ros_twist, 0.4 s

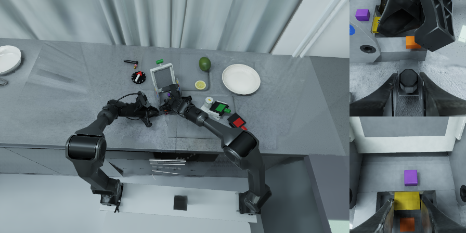R 417 72 27, 61 31 -73, 46 -89 0, 27. L 350 142 29, 35 -68 -64, -89 -46 0, 18. Camera -115 28 873, 47 2 -88, 6 -100 1

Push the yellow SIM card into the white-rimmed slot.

right_twist: {linear: {x: 0.001, y: 0.003, z: -0.002}, angular: {x: 0.01, y: 0.00, z: -0.01}}
right_gripper: {position: 0.000}
left_twist: {linear: {x: 0.000, y: 0.000, z: 0.000}, angular: {x: 0.00, y: 0.00, z: 0.00}}
left_gripper: {position: 0.000}
